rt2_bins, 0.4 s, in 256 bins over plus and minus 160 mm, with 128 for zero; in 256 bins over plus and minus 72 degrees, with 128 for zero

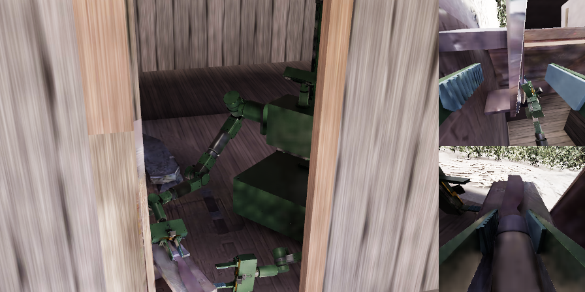R 798 -113 177, 38 82 -42, 92 -37 12, 37. L 737 51 118, 83 -54 12, -13 3 99, 86. Base. Camera 2025 1117 1512, -69 -57 -44, -63 77 0

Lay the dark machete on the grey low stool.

0 129 126 154 133 126 128 255 128 128 128 128 128 128 0 128 128 128
